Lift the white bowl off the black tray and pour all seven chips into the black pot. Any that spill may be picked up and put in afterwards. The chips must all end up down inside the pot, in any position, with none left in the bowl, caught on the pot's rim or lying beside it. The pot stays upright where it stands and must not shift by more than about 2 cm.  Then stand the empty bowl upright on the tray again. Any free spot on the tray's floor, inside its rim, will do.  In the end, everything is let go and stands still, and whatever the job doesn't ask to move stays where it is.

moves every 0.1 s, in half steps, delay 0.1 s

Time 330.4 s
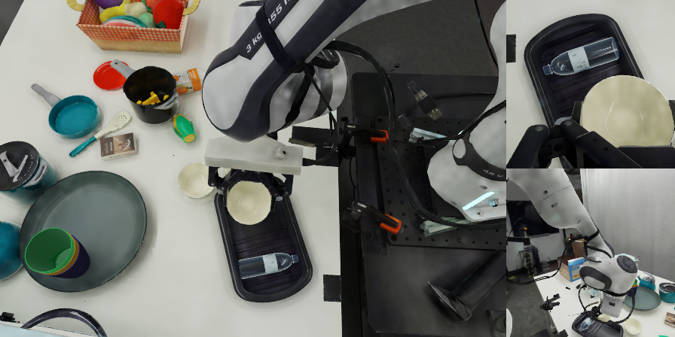C564 R498660307492584446401499512081e570511322

R511574507457510504490
R501578514464510503490
R490568523479510499490
R483568526490510497490
R480566526499510496490
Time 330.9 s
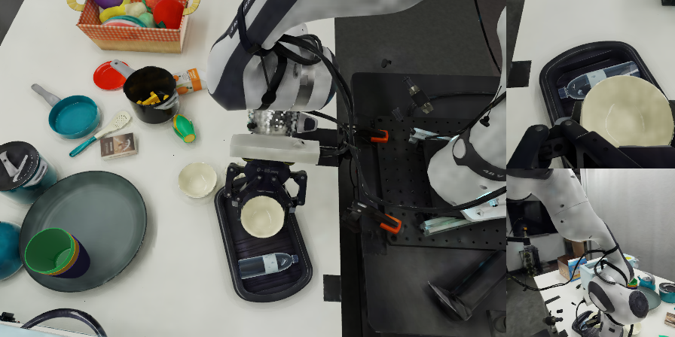C564 R502666303491569428401499511081e560517321

R480562526502512496490
R482560529502512496490
R485554532503512498490
R485554535503512498490
R485552535505512496490
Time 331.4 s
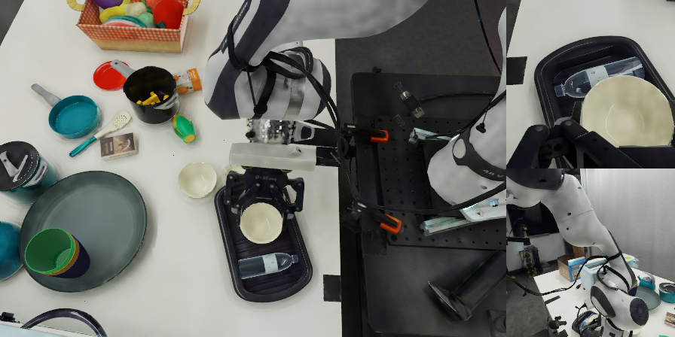C564 R502671302491568427401498511081e554520319

R485552535503512495490
R485550535503512495490
R484546538502512496490
R484542538502514496490
R484538538503514498490
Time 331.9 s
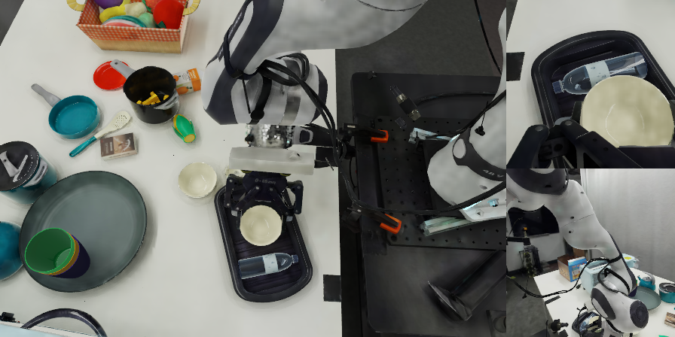C564 R502673302492568427401499510081e552522319

R486536537503514498490
R487534536505512496490
R487532536503512495490
R492532535503510495490
R496526527502508496490
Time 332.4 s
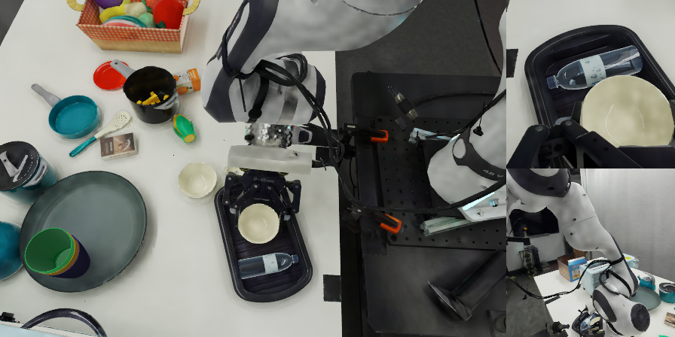C564 R500676304489569428401499514081e550524319

R497516515
R499506506
hold
hold
R503498498
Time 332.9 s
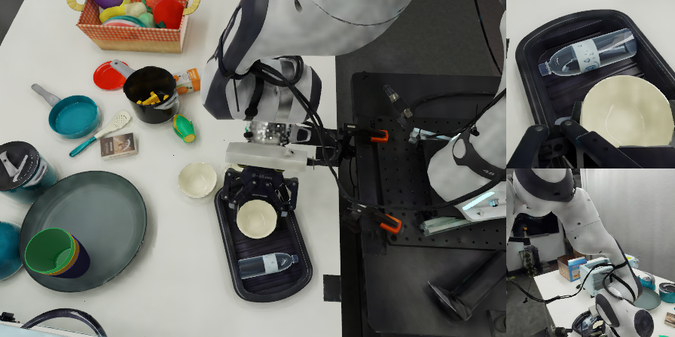C564 R500678307488569428401500516081e548526319

R503498498
R503498498
R503498498
R503498498
R503498498
R503498498
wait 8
R500498500503500500514
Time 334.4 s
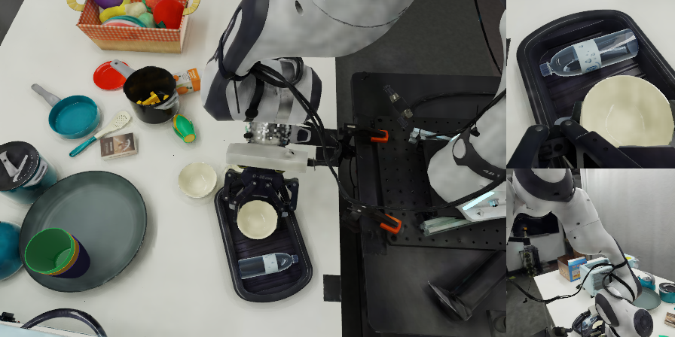C564 R500678306489569429401500516081e548526318

R500496500503500500507
R500496500503500500507
R500496500
R500480503
R500464503
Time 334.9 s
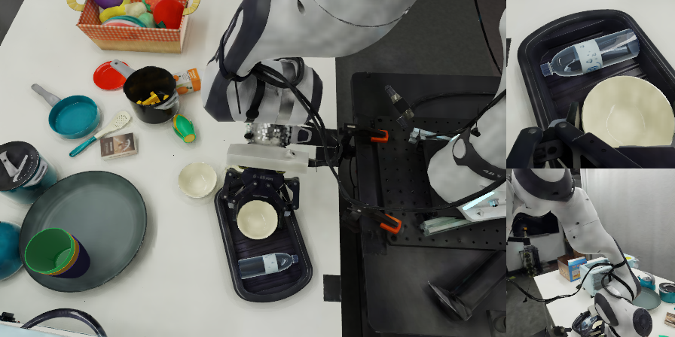C564 R500678306488570429401500516088e550524319

R500436510
R504414515
R508394529
R511384537
R514394543
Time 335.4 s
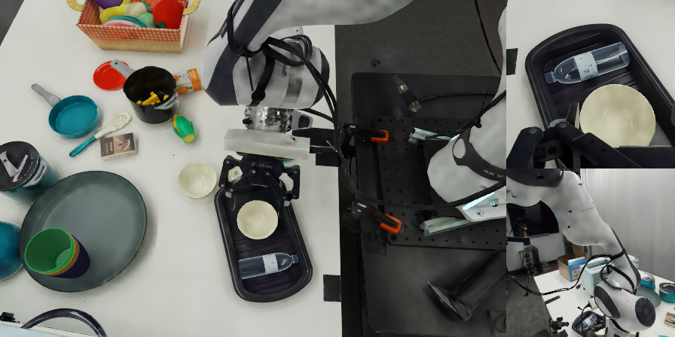C564 R500666310488570430401500516088e558518323

R515408542
R514440527
R512466516
R509488508
R508500507
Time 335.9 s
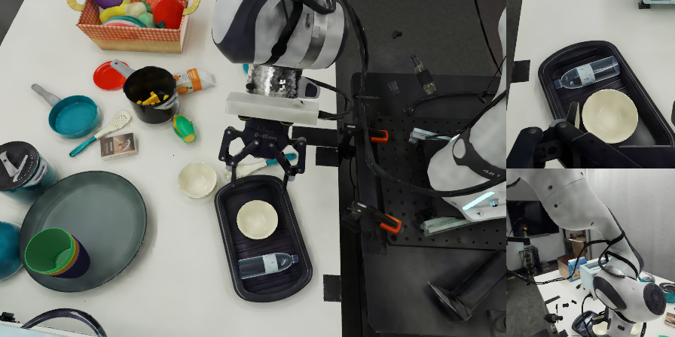C564 R501653314486569429402498517088e570510329

R506504508
R505504509
R502502509
R498500507
R497500505
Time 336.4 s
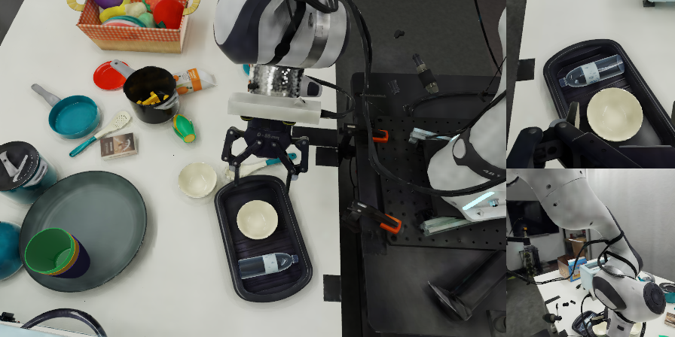C564 R502654315488570429401500516088e571510330

R494498502
R494498499
R493498498
R496500498
hold
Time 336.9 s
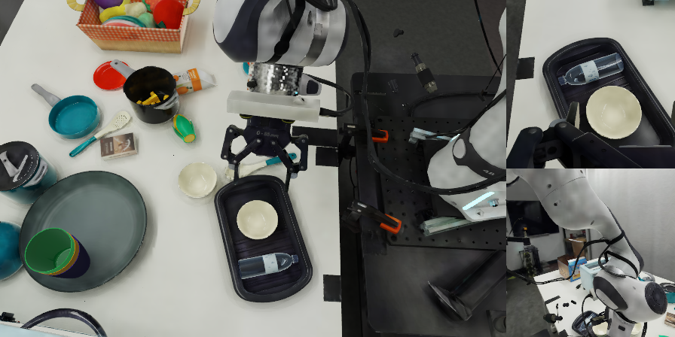C564 R501654315488570430401500516088e571510330

hold
hold
hold
hold
hold
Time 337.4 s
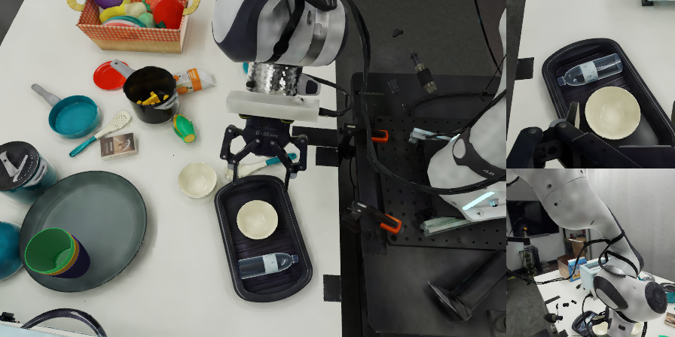C564 R501654315488570430401500516088e570510330

hold
hold
hold
hold
hold
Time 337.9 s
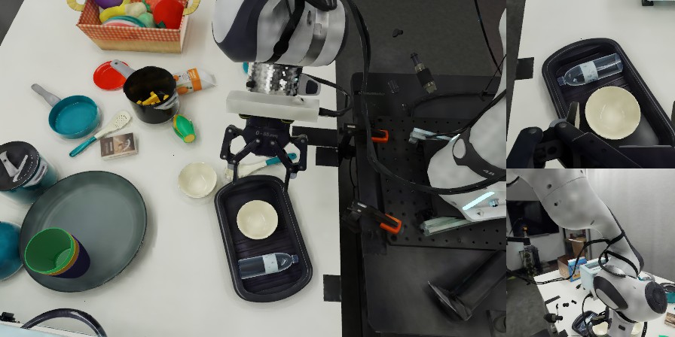C564 R501654315488570430401500516088e570510330

hold
hold
hold
hold
hold
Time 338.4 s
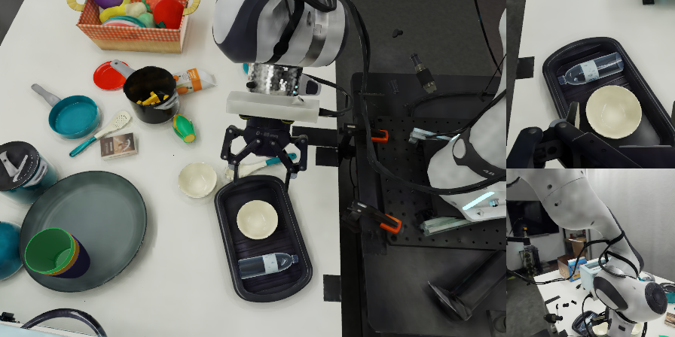C564 R502654315488570430401500516088e570510330

done
